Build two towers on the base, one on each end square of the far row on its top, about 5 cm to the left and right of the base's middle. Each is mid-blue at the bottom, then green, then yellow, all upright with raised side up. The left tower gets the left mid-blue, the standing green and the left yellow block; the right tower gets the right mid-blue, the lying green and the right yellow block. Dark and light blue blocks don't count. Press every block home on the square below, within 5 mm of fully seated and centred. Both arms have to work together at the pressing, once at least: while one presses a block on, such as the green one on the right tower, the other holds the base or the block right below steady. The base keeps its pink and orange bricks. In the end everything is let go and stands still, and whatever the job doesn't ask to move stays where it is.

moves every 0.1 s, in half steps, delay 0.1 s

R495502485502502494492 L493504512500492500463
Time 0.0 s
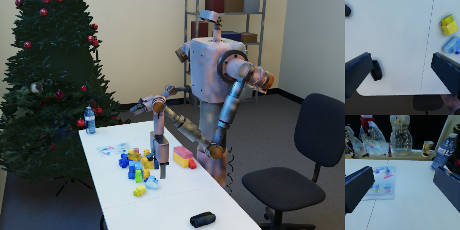C520 R431684778413535466463500593078e567660843 L482685580500600500467500594078e541665593

R491504471502504488492 L489508524500482500463
R484502443506508479500 L474518554500464500483
R479504422509510469500 L460526579498448499500
R481500406507512462500 L450532603500440500500
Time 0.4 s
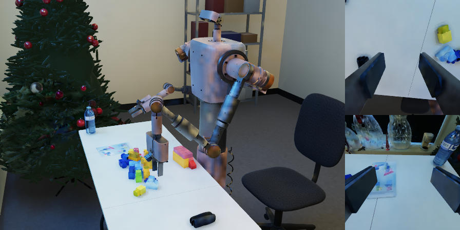C520 R429686771417548472467498595071e562668827 L478688587500600500447500585044e539666600

R482498398508512460500 L446536612500432500500e476502589
R490496392507514458500 L445538616501430498500e479498580
R500494389507514458500e363510344 L445536616501432498500
R515496388506514453500e360492375 L445538616500432500500
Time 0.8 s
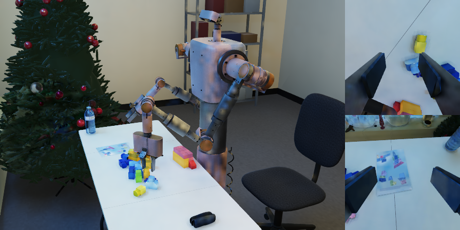C520 R427688749437576486479500598071e538677785 L465697612500600500408500539043e533666620

R523496389509510452500 L444538618500430500500e481488529
R540500389508512448500 L452534604500438500500e477486494
R558500387506514443500e352464440 L458530587498448499500
R571500398507512445500e368462460 L470520559498464499500
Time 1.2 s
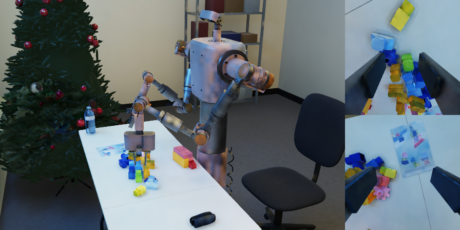C520 R434689730466594495489501599071e515673765 L455703633500600501400500495043e529664628

R580500408507512445500 L482512538499480497500e481486487
R583502424504510453500 L492506516498492499500e487490472
R578500439502506460500e450476486
R560502458500504470500e468486495 L502500494
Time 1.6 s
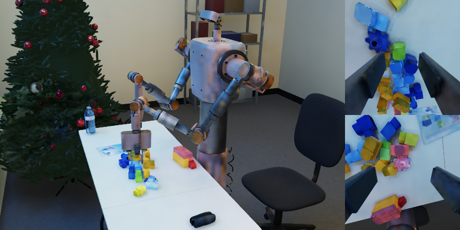C520 R450690713502600500500500600071e495666759 L451706642499600501402500481043e526661626

R539502474500500483500 Le494494464
R519502488501500492500 Le493494466
R511500493 L501500496
R506500496
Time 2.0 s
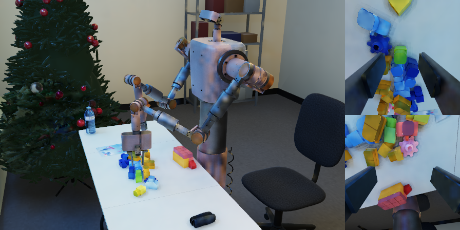C520 R456690709513599501502499600071e492664757 L452706640500600500402500481043e525661622

R505500498
R505500498
R503500497
hold
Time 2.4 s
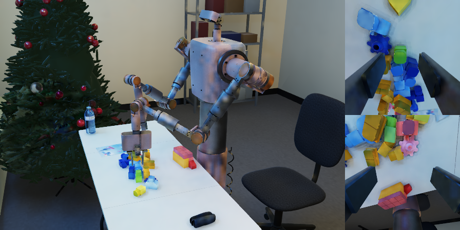C520 R457690709513599500502499600071e492664757 L452706641500600500402500481043e525661622

hold
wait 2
L500512506
L500524513502498501500
L501540522e503502480
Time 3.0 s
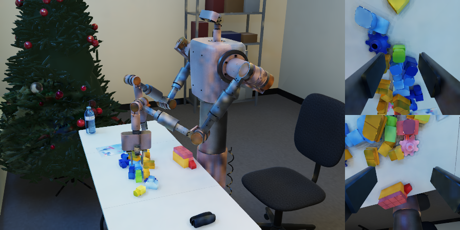C520 R457690709513599500502499600071e492664757 L451707642499600501402500481043e526661621

L503554527e503502474
L504554512
L504552501
L503552499e503500474
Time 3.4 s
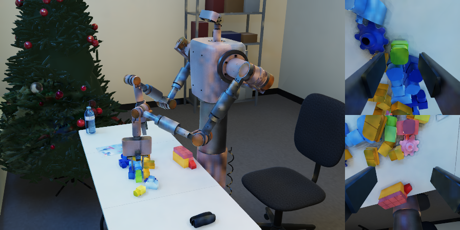C520 R457690709513599500502499600071e492664757 L451717646499600501402499480043e527662618

L502552501e499496468
L503544497
L501534496
L501518498501498498491
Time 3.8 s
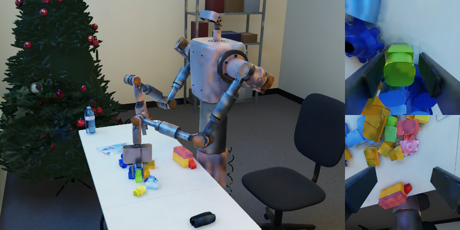C520 R457690709514599500502499600071e492664757 L451726645499600501402499480043e527662614

L502506501501498498491e496494488
Le497494486
hold
hold
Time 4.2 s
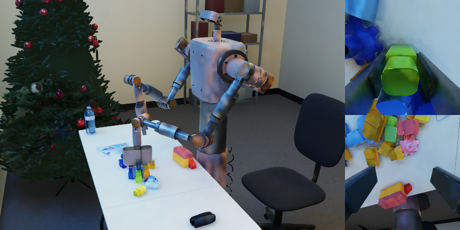C520 R457690709514599500502499600071e492664757 L452728646500600501402500480036e527661613

hold
L500500500500500500481
L500500500500500500481
L500500500500500500487
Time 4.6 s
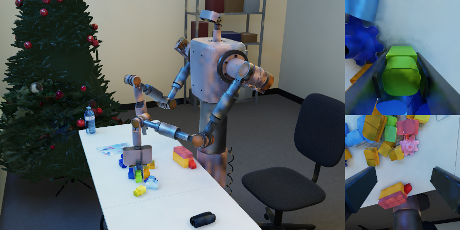C520 R457690709514599500502499600071e492664757 L452728646500600501402500480030e527661613

L500500500500500500487
L500500500500500500487
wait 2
L500486500
L500472500
L497456490
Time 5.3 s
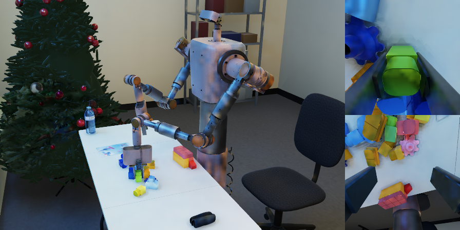C520 R457690709514599500502499600071e492664757 L452726646500600501402500480030e526660611

L497444480e484478462
L492474459e489480449
L488508440
L495532460
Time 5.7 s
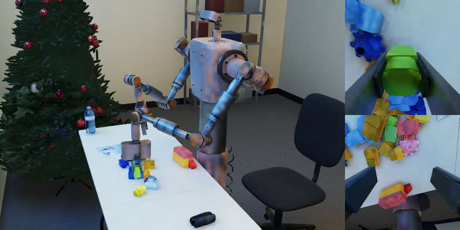C520 R457690709514599500502499600071e492664757 L450720638500600501402500480030e525658606

L499542485
L501534496
L503524499e500498489
L500512500500500500516e498494489
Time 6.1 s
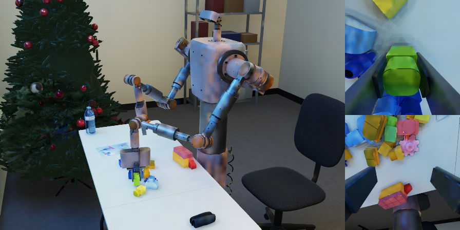C520 R457690709514599500502499600071e492664757 L450727636500600501402501479030e526658604

L500502500498502499516
L500500500499500502505
hold
hold
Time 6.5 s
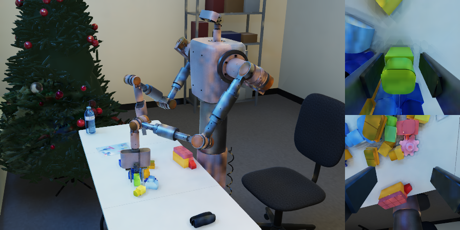C520 R457690709514599500502499600071e492664757 L450727636500600501402500480045e526658603

hold
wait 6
L500484500
L501468498
L501450504498512499500
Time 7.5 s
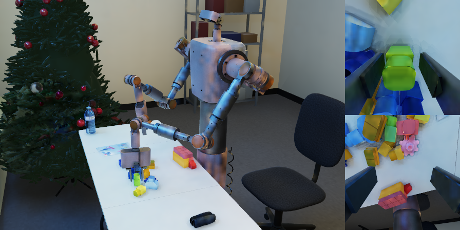C520 R457690709514599500502499600071e492664757 L450725636499600501402499480045e525657602

L502440513496522499500
L503442527492546499494
L505450538489568502494
L508460543488572504500
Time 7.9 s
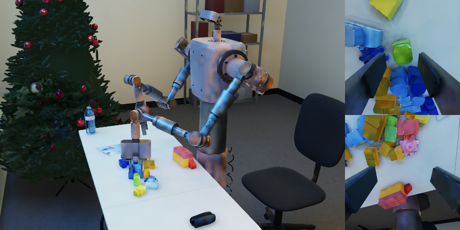C520 R457690709514599500502499600071e492664757 L451714640499600495401500512041e521653602

L508464543488574504500
L508470543487574506500e497506525
L508474543488574509500e508520531
L509486546490570509500
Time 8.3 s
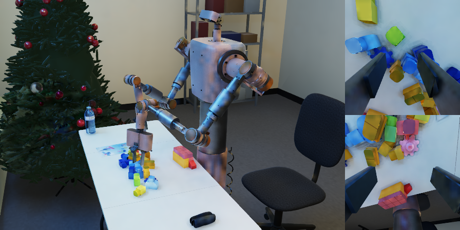C520 R457690709514599500502499600071e492664757 L452707647492599489419499558041e519652603

L510496544492568510500
L507512528495544507500e522526515
L504524512497522503500e532540529
L504518508500506500500
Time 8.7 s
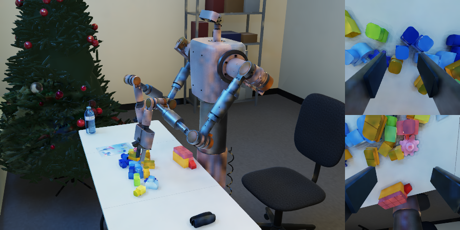C520 R457690709514599500502499600071e492664757 L454708654482598490449500586041e521655605

L502506505
hold
hold
hold
